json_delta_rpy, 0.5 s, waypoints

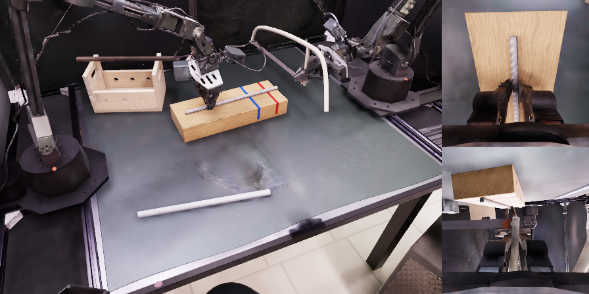R 45 -177 122, 10 97 -24, -99 12 8, 2. L 92 67 63, 0 -13 -99, 100 2 0, 9. Camera -619 305 596, 68 -26 -68, -36 -93 -1

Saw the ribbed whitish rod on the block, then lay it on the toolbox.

{"right": {"position": {"x": 0.5, "y": 62.8, "z": -14.2}, "rotation": {"roll": 2.8, "pitch": 0.2, "yaw": 0.0}, "grip": 0.00}, "left": {"position": {"x": 2.6, "y": -4.1, "z": -3.0}, "rotation": {"roll": -0.3, "pitch": 0.2, "yaw": 0.6}, "grip": 0.00}}
